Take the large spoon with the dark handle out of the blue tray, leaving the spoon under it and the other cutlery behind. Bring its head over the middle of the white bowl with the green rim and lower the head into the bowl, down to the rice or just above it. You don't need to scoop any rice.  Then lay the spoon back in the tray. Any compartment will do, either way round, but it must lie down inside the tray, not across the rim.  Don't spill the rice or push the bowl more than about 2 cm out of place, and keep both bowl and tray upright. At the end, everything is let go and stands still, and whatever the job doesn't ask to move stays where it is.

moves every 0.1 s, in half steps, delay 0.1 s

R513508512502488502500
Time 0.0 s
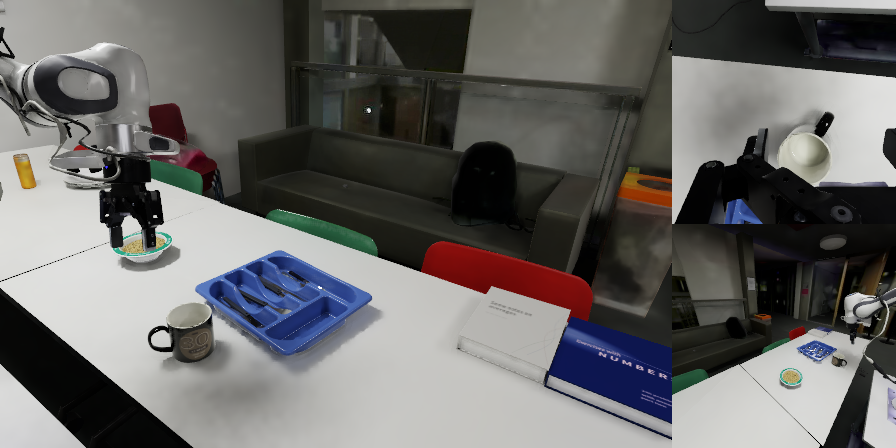C524 R412594416504595469414519548087e325483367

R525516523503478504500
R541526540505464507495
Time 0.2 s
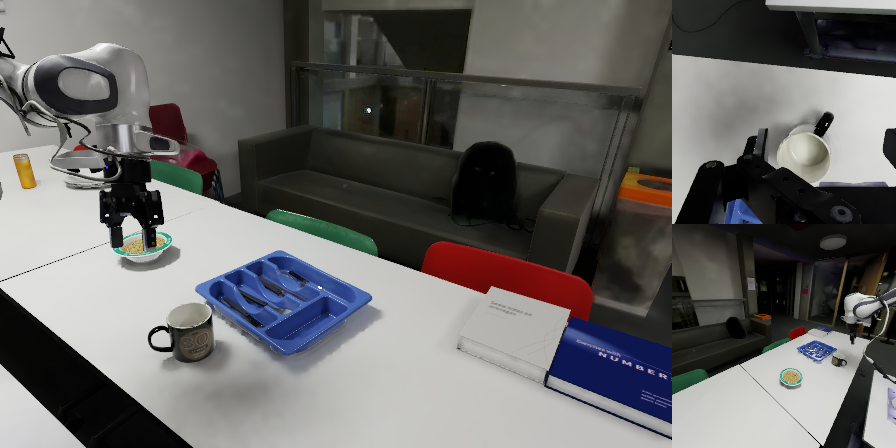C524 R413594417504595469413519546087e325483367

R554534549507454509495
R564538554507450511492
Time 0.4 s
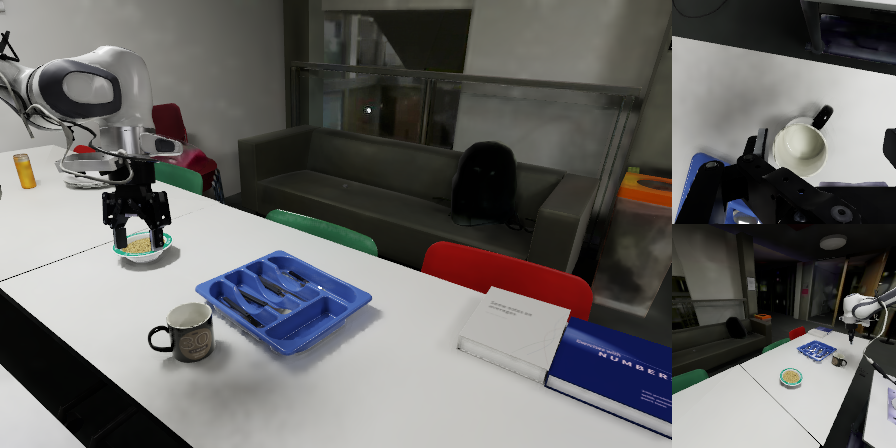C524 R414595418505595470410518541087e326483368

R568540555507446511500
R569540557509446511495
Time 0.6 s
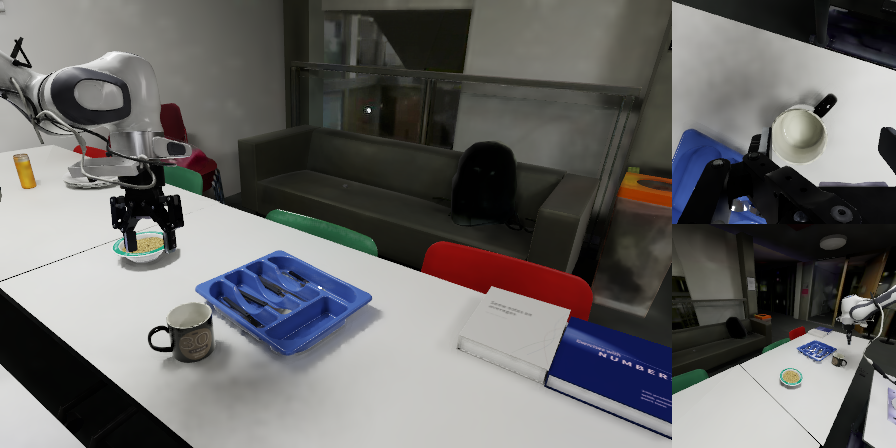C524 R418598422507596473406515529082e330483371

R567540559509446511500
R565540561508446513495
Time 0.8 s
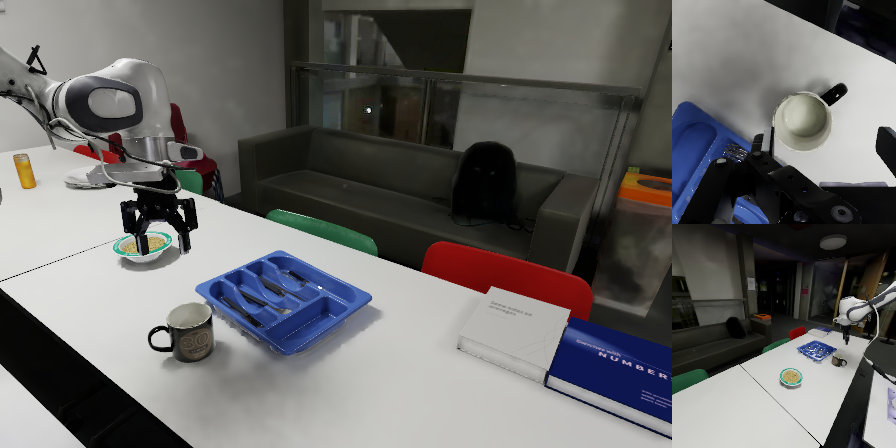C524 R423601427509597476402512513078e335483375

R565538563508446513500
R567538563509446511494
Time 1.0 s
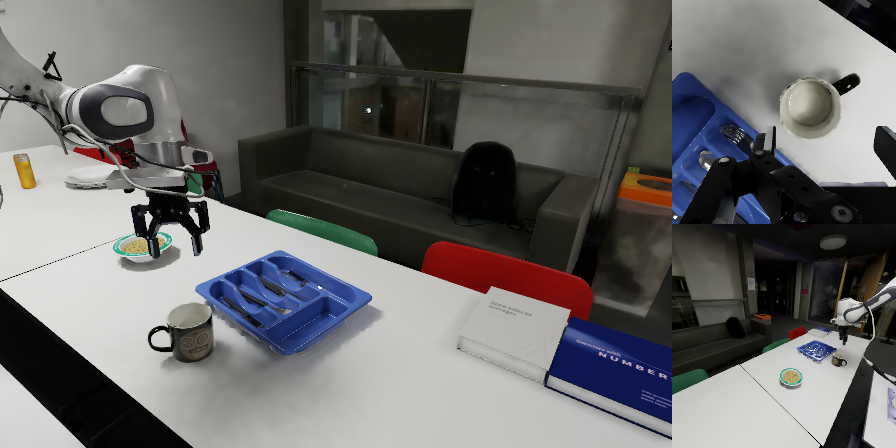C524 R427604431509597479400509500075e339484379

R569540563509446511500
R569540561509446511494
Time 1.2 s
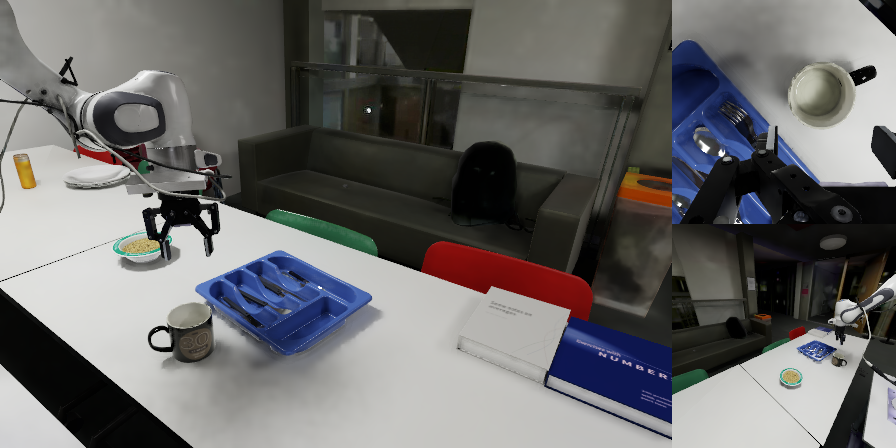C524 R432607435509598482401506486072e343485383

R569540561509446511500
R569540559509446511495
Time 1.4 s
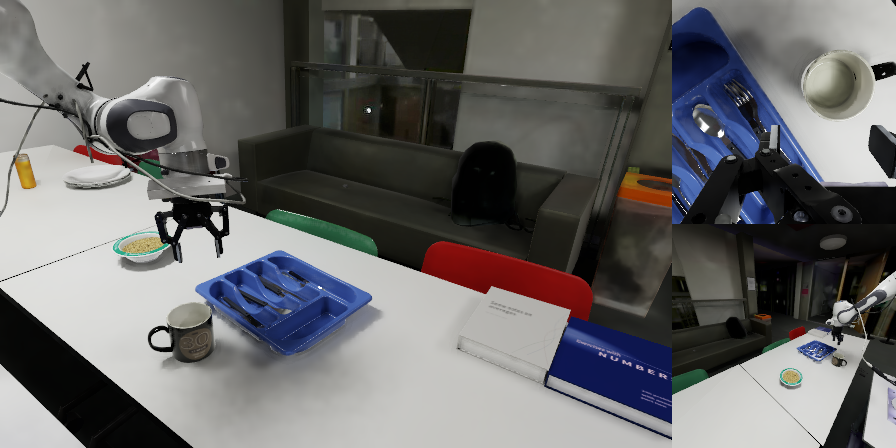C524 R436609439508599485404504473069e347487387

R569540557509446511500
R568540555511446509495
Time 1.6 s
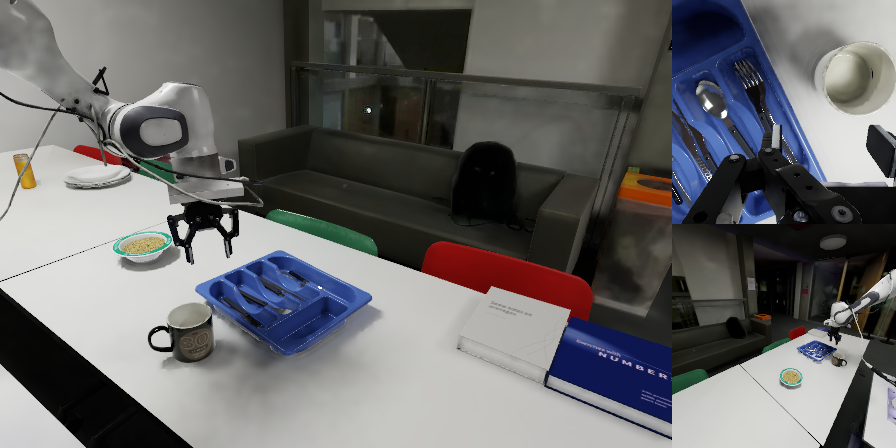C524 R439612444507599488408502460066e351489391

R566540553511446509500
R562540552511446509495
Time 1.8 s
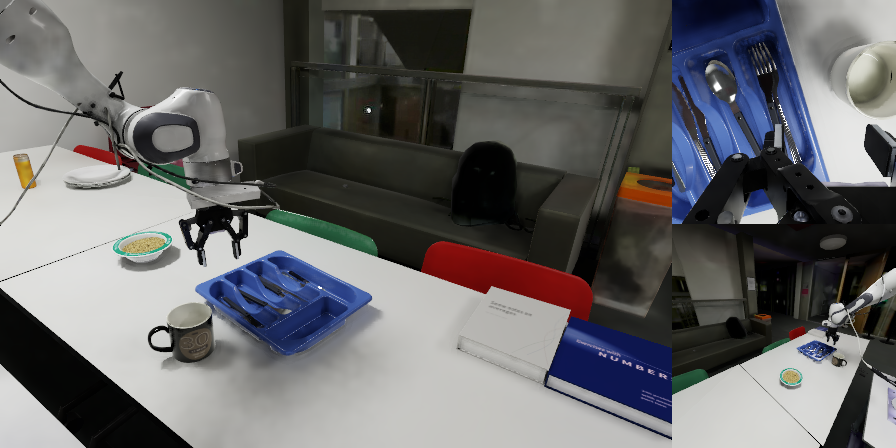C524 R444615447506599491415500448063e354491394

R558540552511446509500
R556538551511446511495
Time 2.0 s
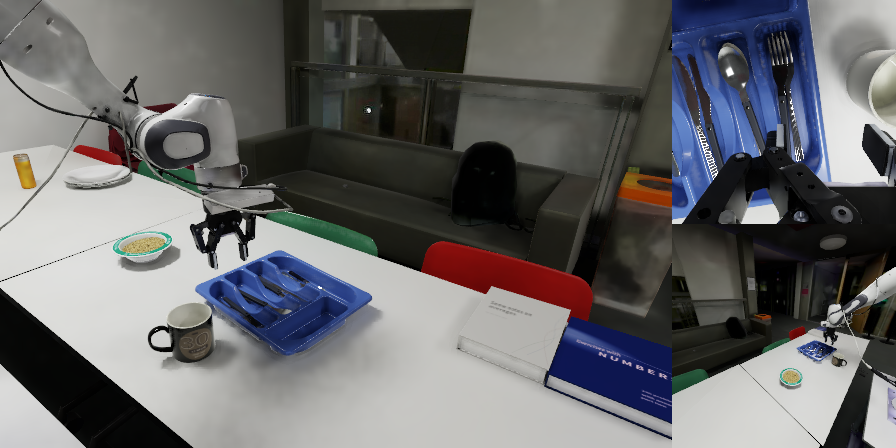C524 R447618450505600494423499437061e358493397

R554538551511446511500
R560546554509460509500
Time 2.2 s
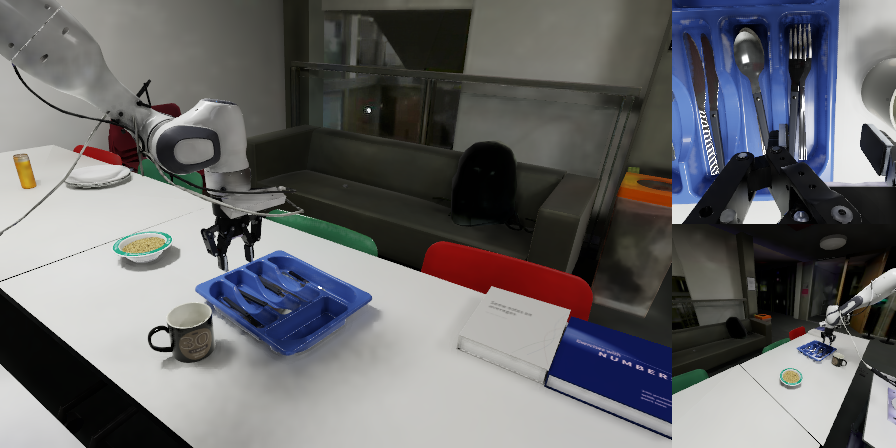C524 R451620453503600496432499427058e362496400

R558548554507474507500
R554548551505484505500
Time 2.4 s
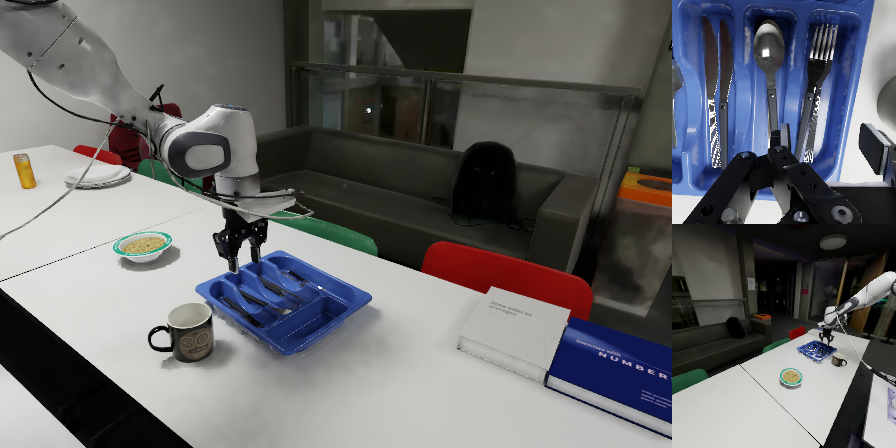C524 R455623457502600498440500420057e366499402

R545546546503490504500
R537540539503494504500
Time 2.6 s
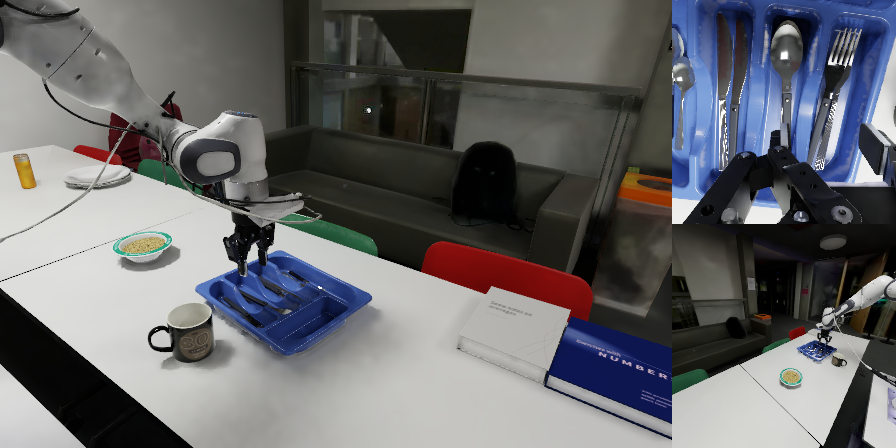C524 R458627460502600498443500418057e370503405

R530532534503496504500
R525526527
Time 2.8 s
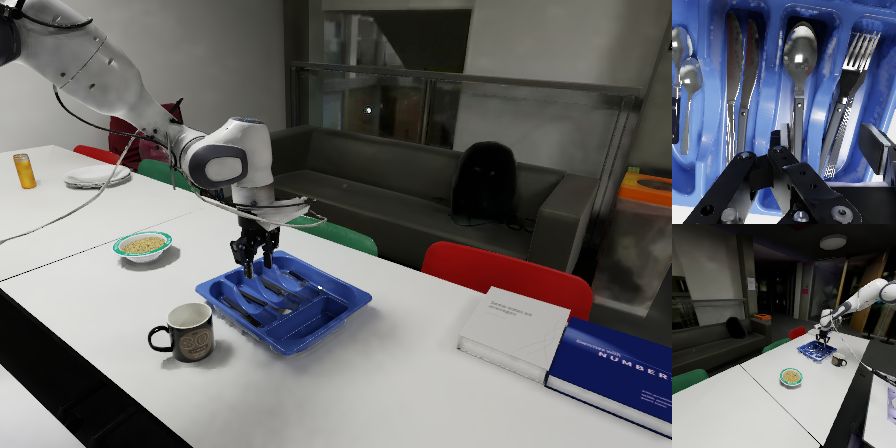C524 R460630462502600498444500417057e372506407

R519520523
R516516518
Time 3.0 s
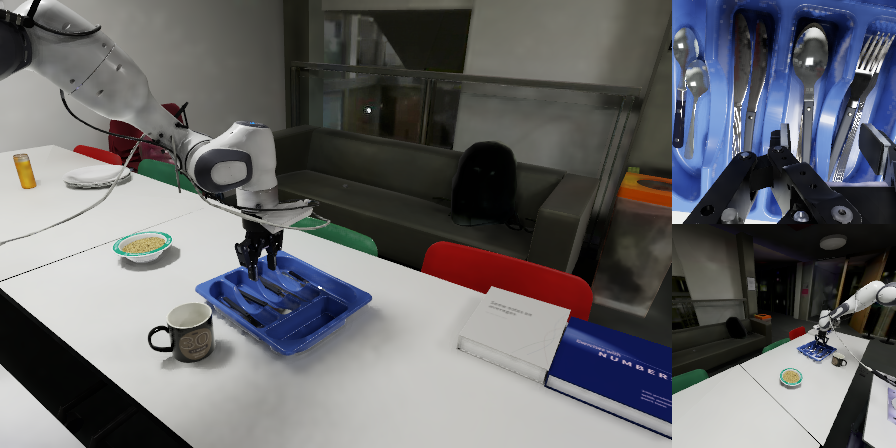C524 R462632464502600498444500417057e374508408

R514514516
R512514516
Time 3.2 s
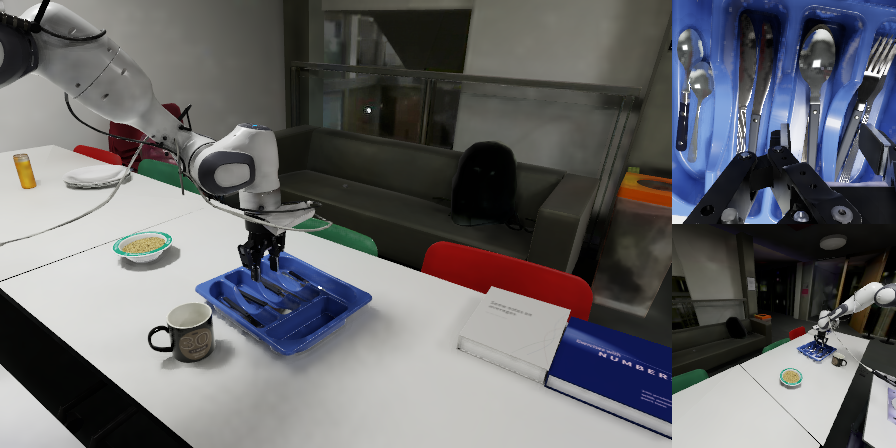C524 R463633465502600499444500417057e375509409

R510514515503500504500
R508512513503500506500
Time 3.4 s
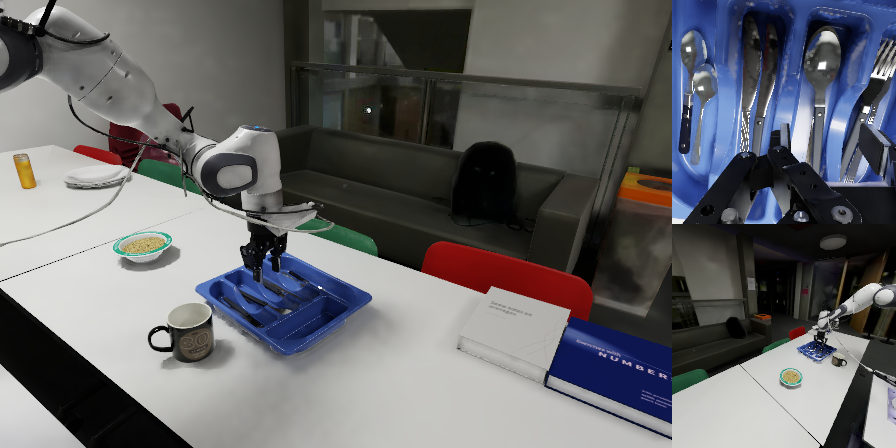C524 R464634466502600499444500417057e376510409

R505508509503500506500
R501504506503500506500
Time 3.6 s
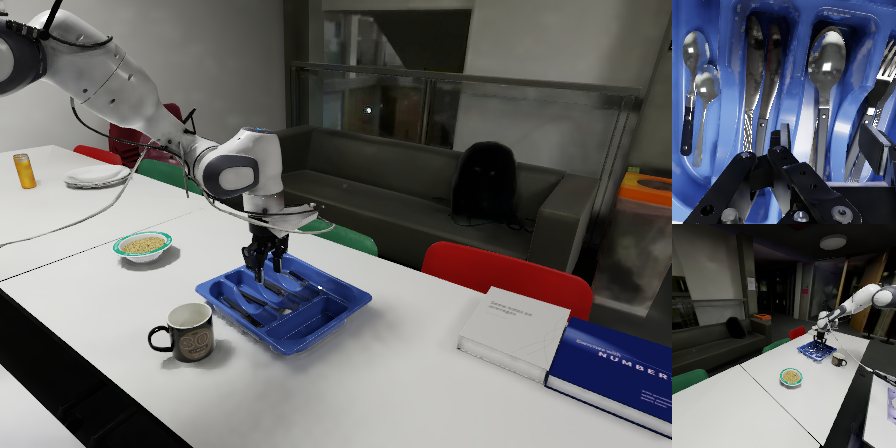C524 R465635466502600499444500417057e377511410

R499500504
R498498504
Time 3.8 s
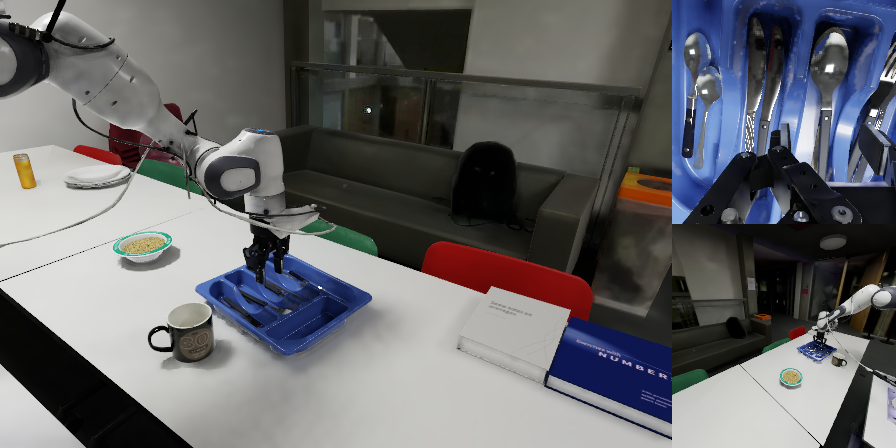C524 R465636466502600499444500417057e377512410

R496498503
R498498504
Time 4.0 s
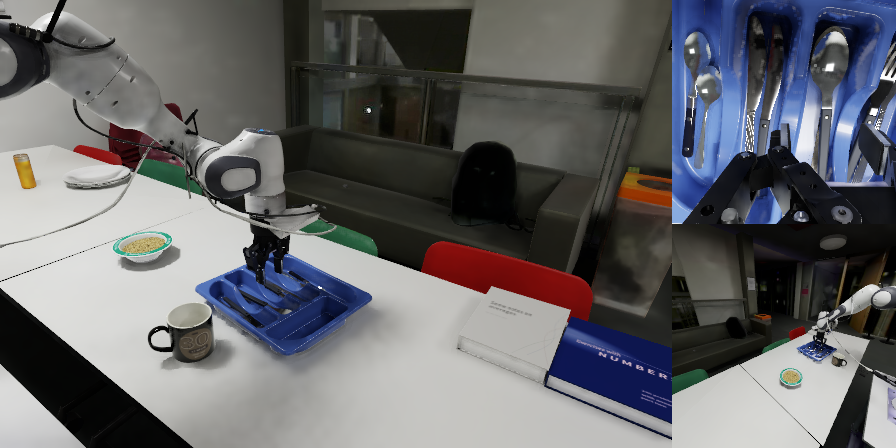C524 R465636467501600499444500417057e377512410

hold
hold
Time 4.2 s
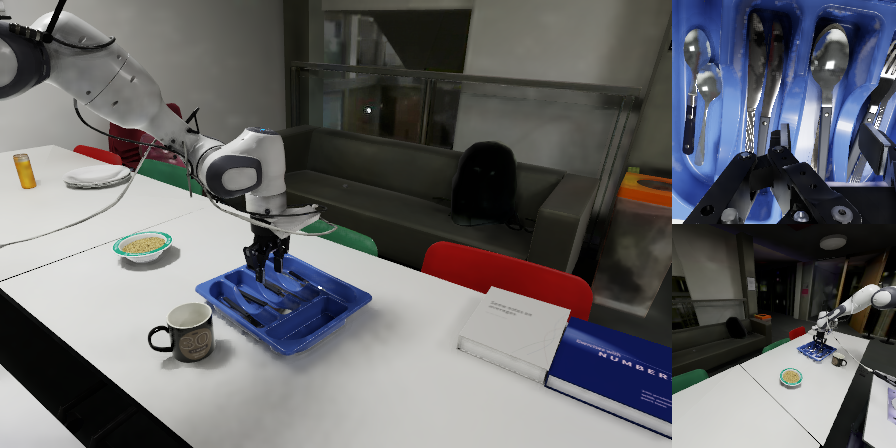C524 R465635467500600500444500417057e378512410

hold
hold
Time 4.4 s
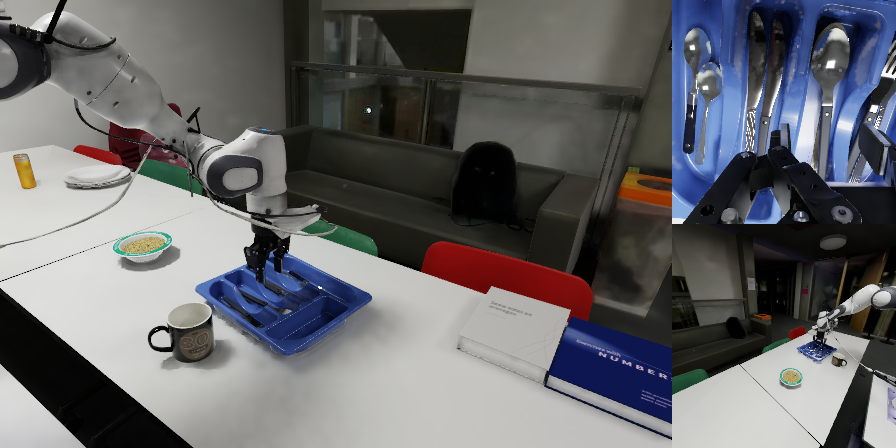C524 R465635467499600500444500417057e378512410

hold
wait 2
R488514500498500498487
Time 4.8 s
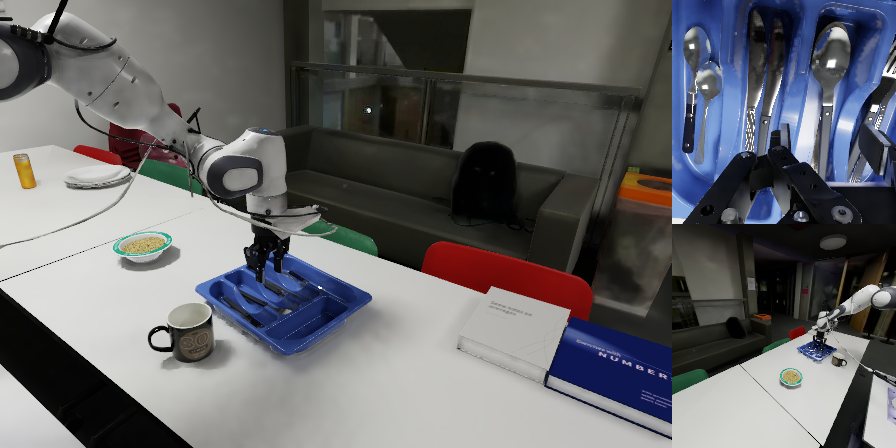C524 R465636467499600500444500417057e378513410

R476528501498500498487
R467550502498500498481
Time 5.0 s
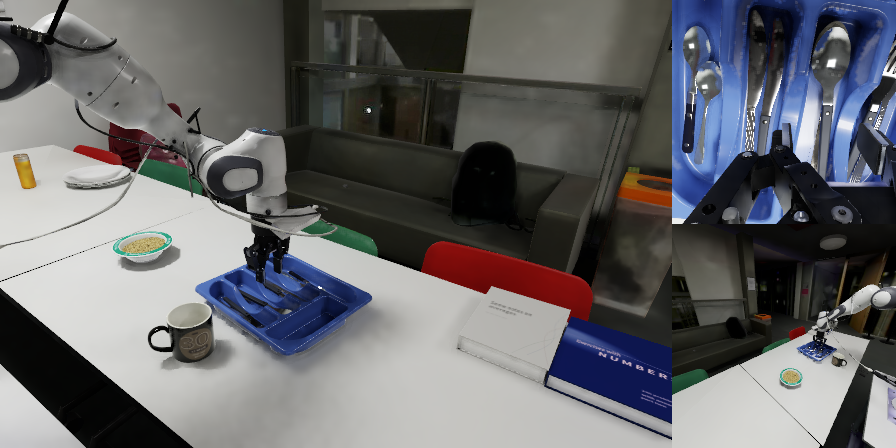C524 R465636467499600500444499417049e378513410

R468562500500500498492
R474560501501500496492
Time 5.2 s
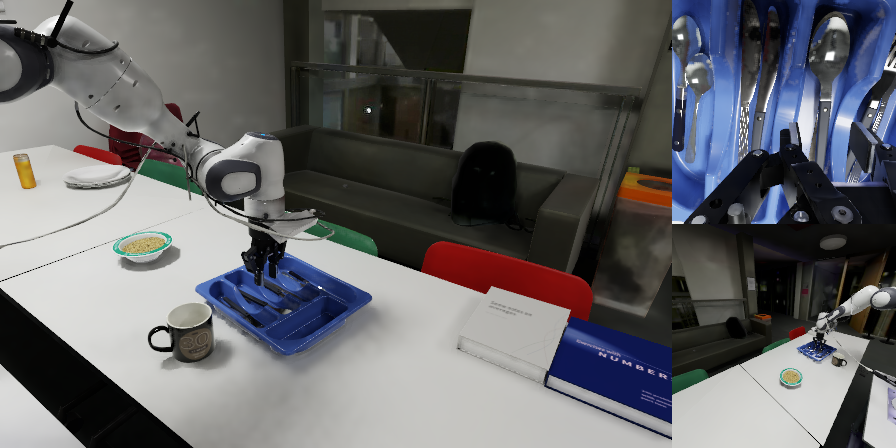C524 R463638467498600500445498417044e378513410

R484554500
R492544499501502494500
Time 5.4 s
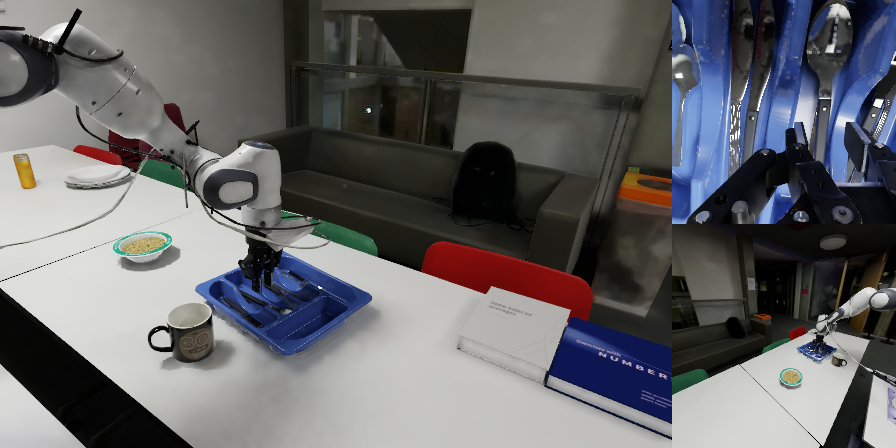C524 R460643467497600499445498416036e379514411

R496536499501502494500
R498530500501502492500
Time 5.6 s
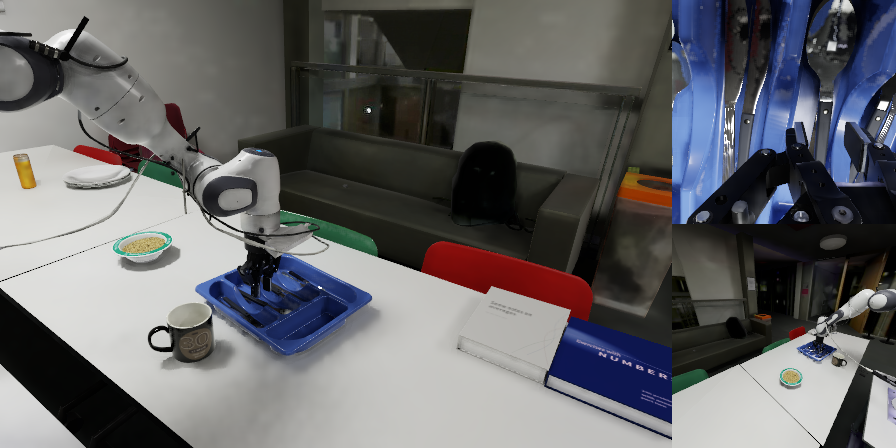C524 R459647467497600499445497416035e380516412

R498520502501502492500
R496518499501502494500
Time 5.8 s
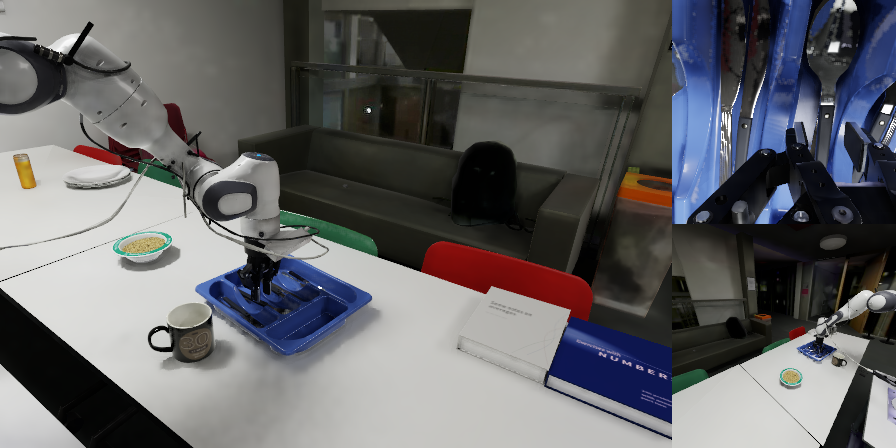C524 R459649467497600499445498416035e380517412

R494516499501502494500
R494518497501502494500
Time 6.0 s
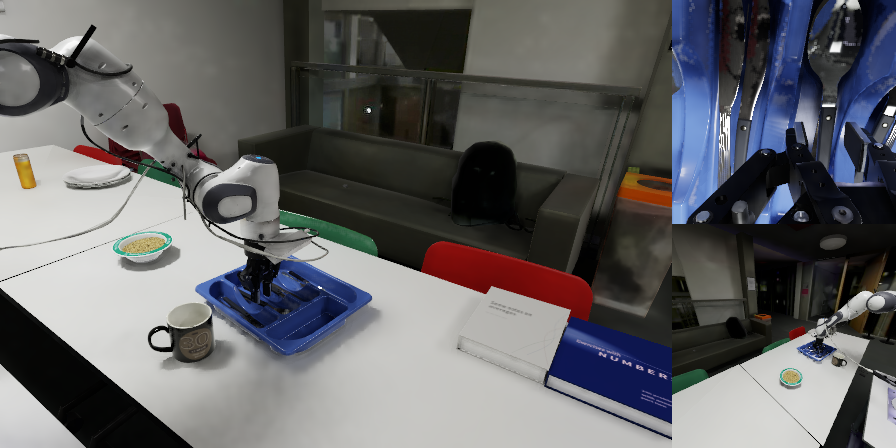C524 R459651467497600499445498416035e381518413

R494520497501502494500
R494518497501502494500
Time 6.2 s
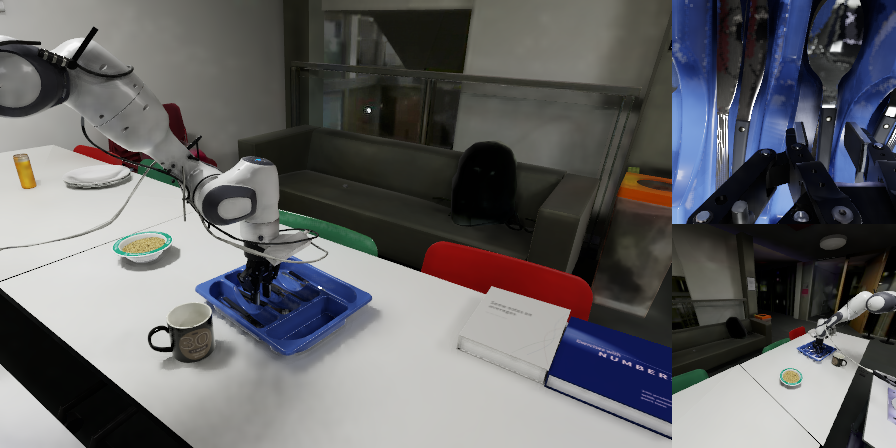C524 R459651467497600499445498416035e381518413

R496512498501502494500
R498508498503502494500
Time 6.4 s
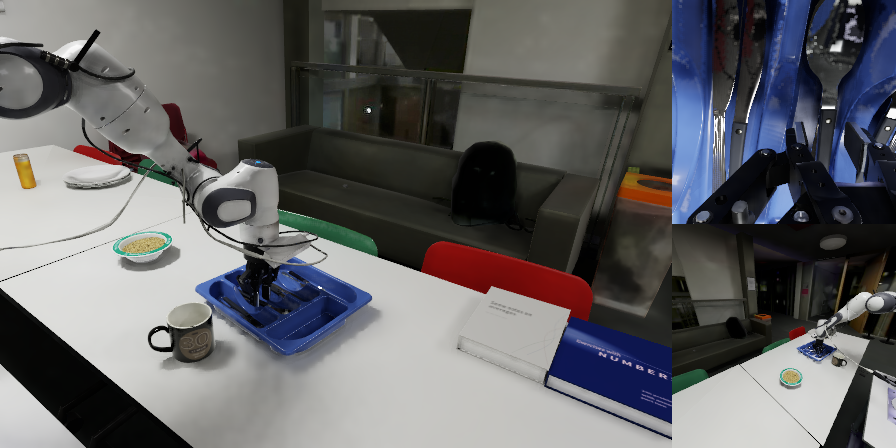C524 R459653467497600499446497416035e381519413

R498504500503502492500
R498502500503502494500
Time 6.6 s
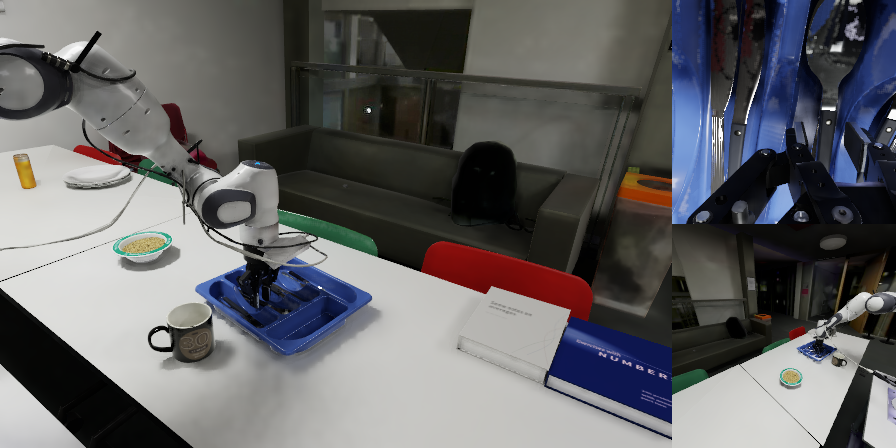C524 R459653467497600499446498416035e381519413

R496502498501502494500
R496500498501502494500
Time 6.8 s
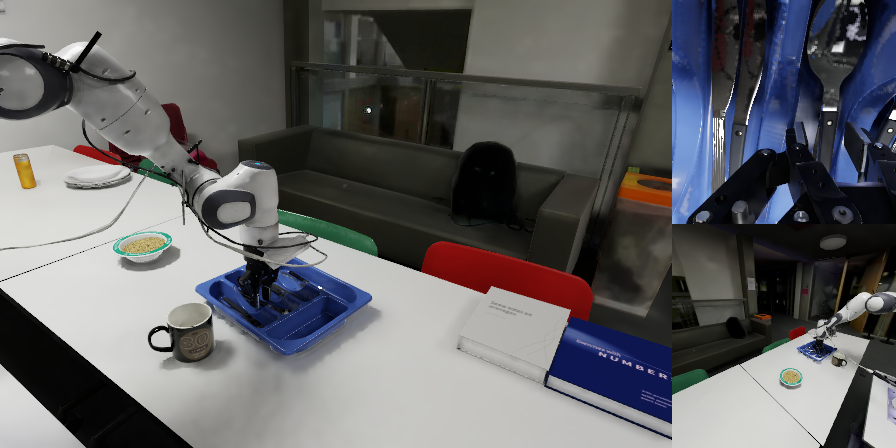C524 R459654467497600499446498416035e381519413

R496500498
R496498498
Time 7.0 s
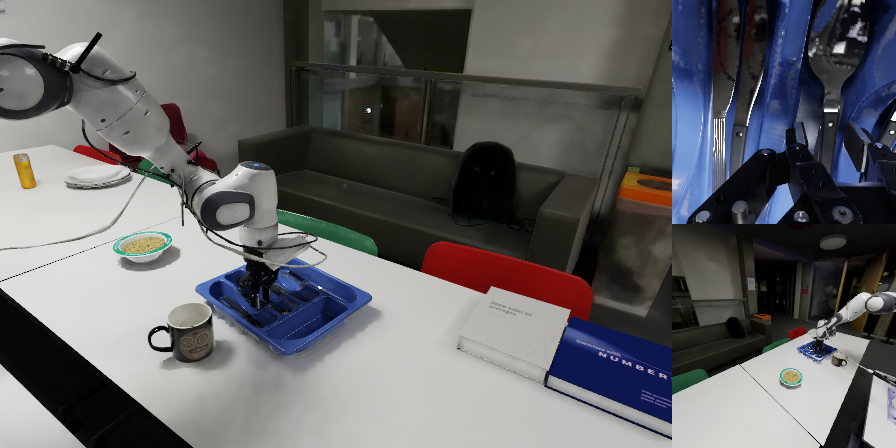C524 R459654467499600500445499416035e381519413

R496494498
R496492498
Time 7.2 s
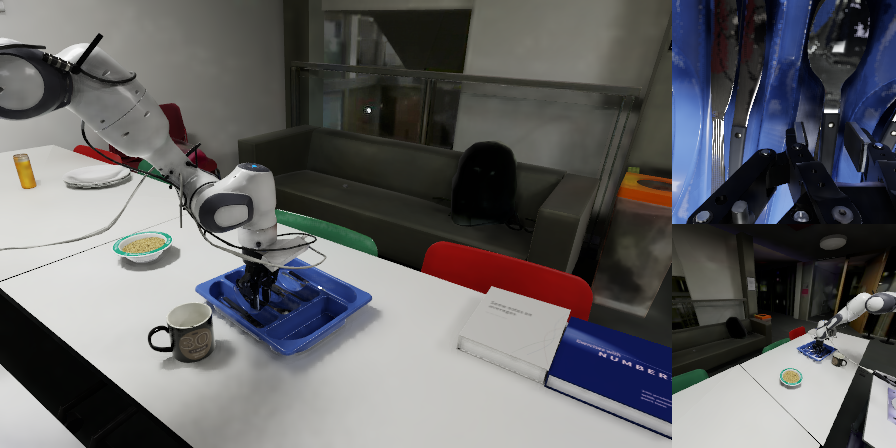C524 R459655467499600500445500416035e381519413

R499492496
R501492494
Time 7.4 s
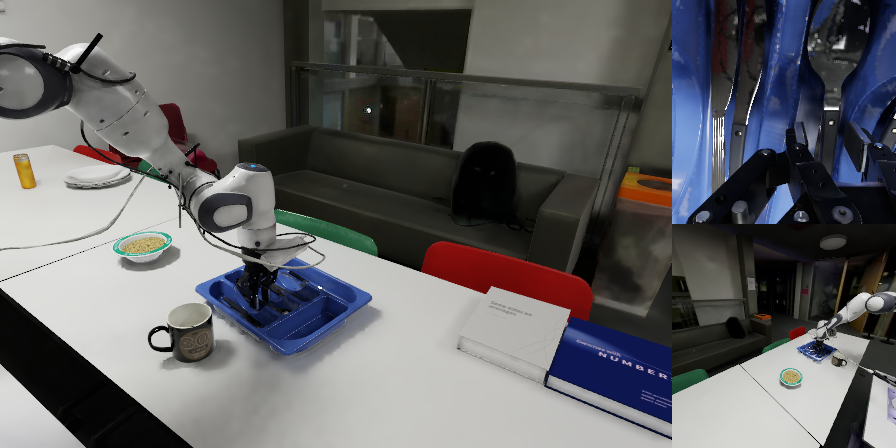C524 R458655467499600500445500417035e381519413

R501494494
R501496494
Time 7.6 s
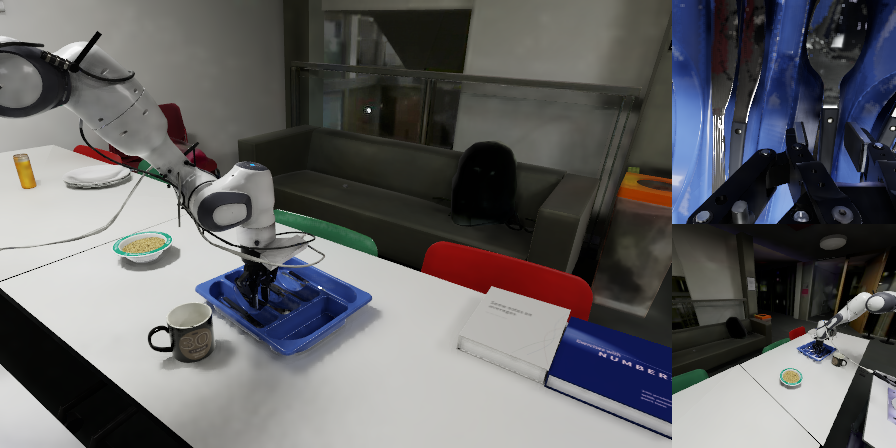C524 R458654467500600500445500417035e381518413

R501500496
hold
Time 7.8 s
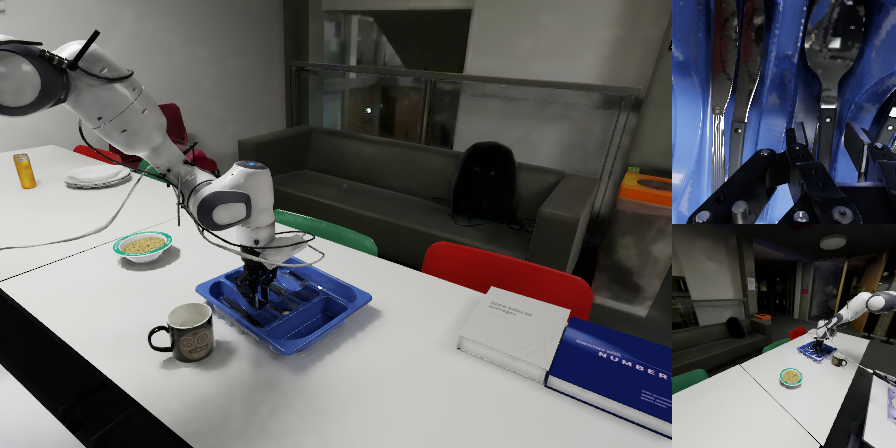C524 R458653467500600500445500417035e381518413

hold
hold
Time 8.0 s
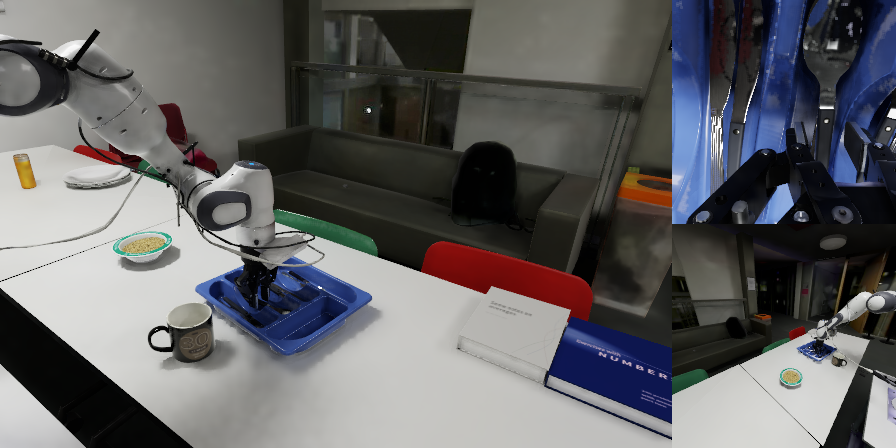C524 R458653467500600500445500417035e381518413

hold
R502502500500500500464
R502502500500500500464
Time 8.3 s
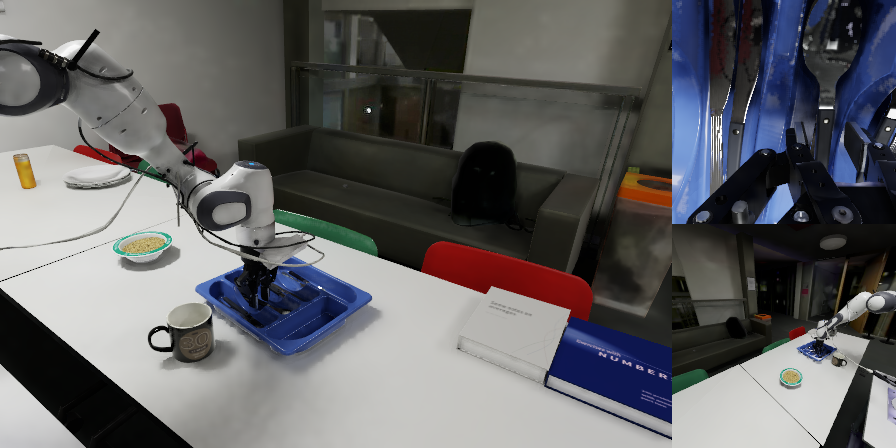C524 R458653467500600500445500417034e380518413

R502502500500500500467
R502502500500500500478
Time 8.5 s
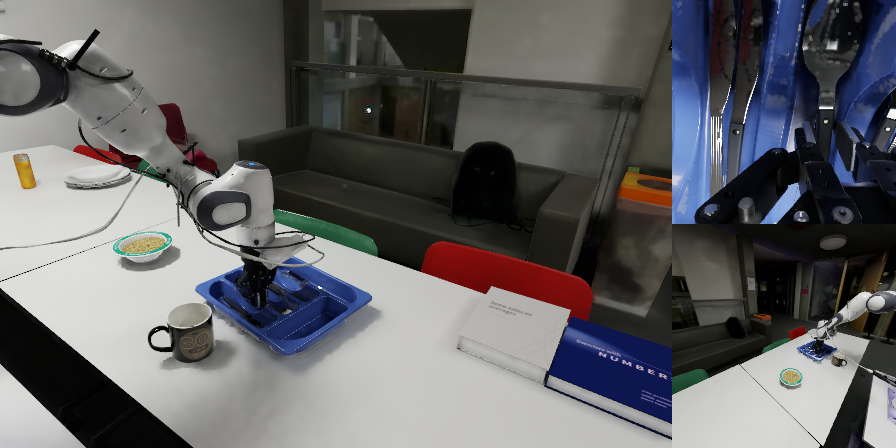C524 R458653467500600500445500417022e380518413

R502502502500500500488
R502502502500500500488
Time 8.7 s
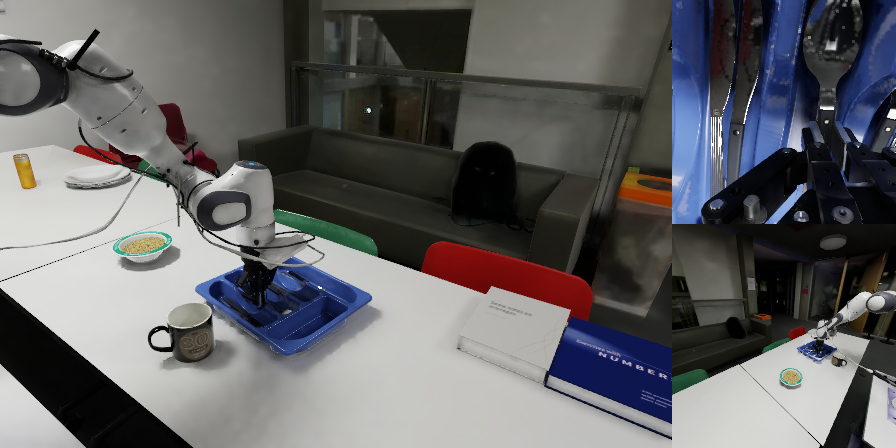C524 R458653467500600500445500417012e380518413

R502502502500500500488
R502502502
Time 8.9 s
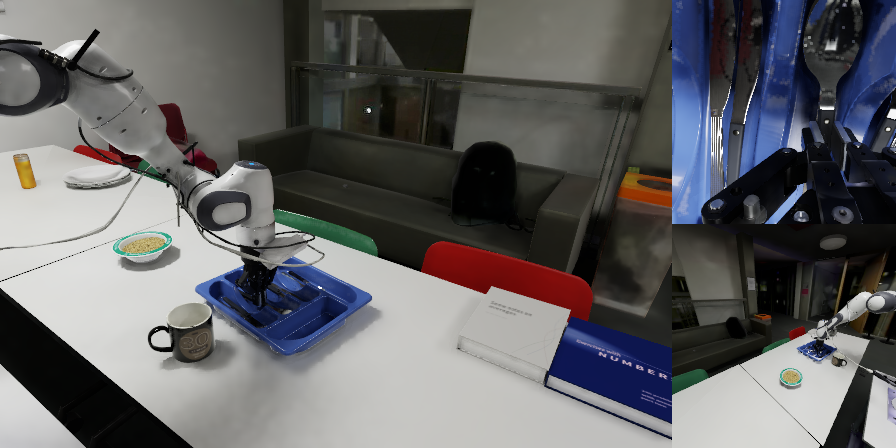C524 R458653467500600500445500417012e380518413

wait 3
R498486498
R495472495
R495448495
R495428495
R484398496
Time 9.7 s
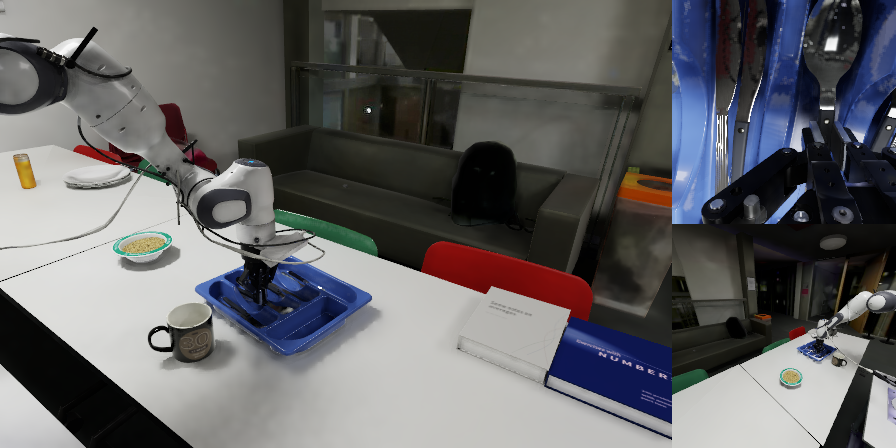C524 R459651467501600500445501417011e380517413

R476376497
R442376515501502508490
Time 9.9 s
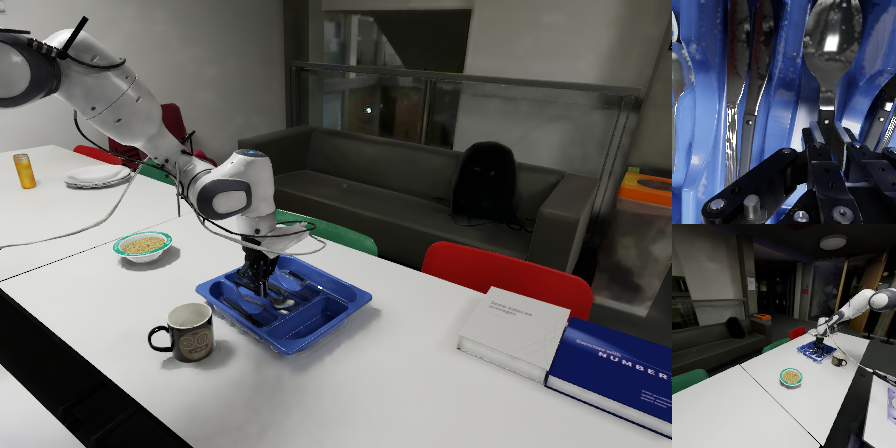C524 R460645468501600500445501417011e378514411

R409384533504500513490
R391420545506500515490
